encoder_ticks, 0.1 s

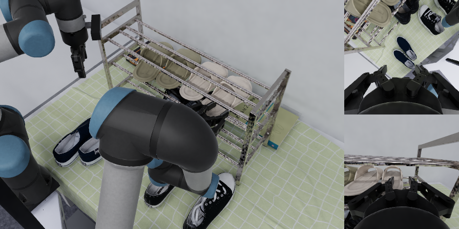R joints -163 -58 132 -248 -117 -2, 529 -109 262, 98 -17 -9, -16 -98 7, 46. L joints -205 -116 110 -83 -90 18, 329 291 364, -2 0 -100, -69 -73 1, 85. Camera -90 -412 1065, 49 40 -78, 63 -78 0
199,1383,3552,-775,716,2027,46,-284,728,3299,1103,1022,2258,85

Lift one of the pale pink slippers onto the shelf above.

183,1396,3529,-767,732,2024,31,-284,728,3299,1103,1022,2258,85
